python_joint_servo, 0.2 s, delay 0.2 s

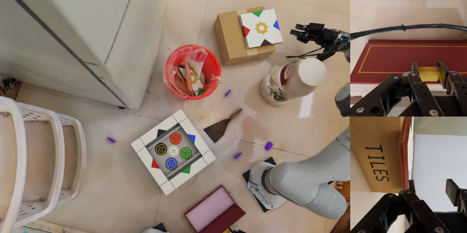R joints -61 56 -2 -78 77 82 -47, 534 -741 149, 73 68 -8, 4 8 100, 48. L joints -48 -29 -76 -157 -8 132 -117, -81 -14 113, 45 6 -89, -12 99 0, 31. Camera 373 42 1100, 8 -11 -99, -49 -87 5
right.servo_j([-1.057, 0.978, -0.037, -1.360, 1.345, 1.424, -0.813])
right.gripper.move(0.048)
left.servo_j([-0.832, -0.502, -1.319, -2.739, -0.147, 2.312, -2.040])
left.gripper.move(0.031)

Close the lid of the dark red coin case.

right.servo_j([-1.056, 1.073, 0.004, -1.347, 1.413, 1.448, -0.843])
left.servo_j([-1.113, -0.520, -0.770, -2.935, -0.428, 2.464, -1.561])
left.gripper.move(0.000)
